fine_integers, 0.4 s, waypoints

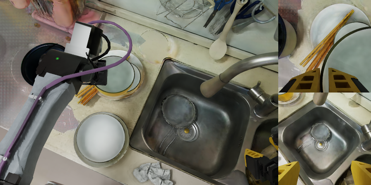R 166 -276 224, 64 32 -70, 45 -89 0, 63. L 359 167 181, 41 2 -91, 1 -100 -2, 7. Camera 69 22 809, 35 1 -94, 6 -100 1
16556,-27620,22408,-26653,-6350,-11191,6326,35939,16727,18137,-30502,-22,-6456,687

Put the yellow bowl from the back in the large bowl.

16566,-27625,22435,-26653,-6373,-11207,6380,19117,18588,18617,-29651,-1589,-7589,0
